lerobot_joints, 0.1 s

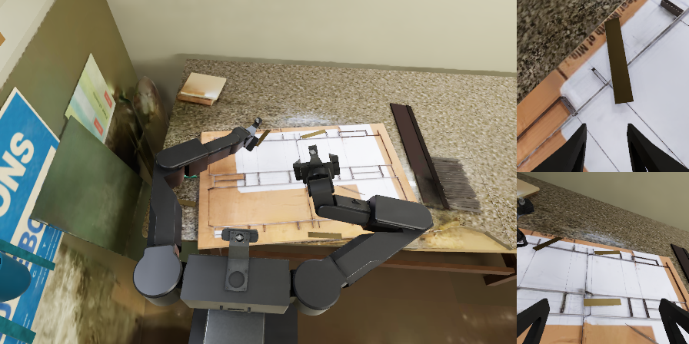R joints -90 55 83 -138 -36 -65 82, 423 -225 293, 93 -1 -38, 10 -95 28, 99. L joints 88 -11 -101 60 85 17 -48, 665 17 82, 56 -16 -81, -54 -81 -21, 36. Camera -184 -46 1088, 56 1 -83, 5 -100 2
{"right_j1.pos": -90.2, "right_j2.pos": 54.9, "right_j3.pos": 82.6, "right_j4.pos": -138.3, "right_j5.pos": -35.8, "right_j6.pos": -65.1, "right_j7.pos": 82.1, "right_grip.pos": 99, "left_j1.pos": 88.1, "left_j2.pos": -10.9, "left_j3.pos": -101.2, "left_j4.pos": 60.3, "left_j5.pos": 84.9, "left_j6.pos": 17.3, "left_j7.pos": -48.3, "left_grip.pos": 36}

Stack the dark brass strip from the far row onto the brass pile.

{"right_j1.pos": -90.2, "right_j2.pos": 54.9, "right_j3.pos": 82.6, "right_j4.pos": -138.3, "right_j5.pos": -35.8, "right_j6.pos": -65.1, "right_j7.pos": 82.1, "right_grip.pos": 99, "left_j1.pos": 86.7, "left_j2.pos": -6.5, "left_j3.pos": -101.3, "left_j4.pos": 54.7, "left_j5.pos": 84.7, "left_j6.pos": 18.5, "left_j7.pos": -47.3, "left_grip.pos": 38}
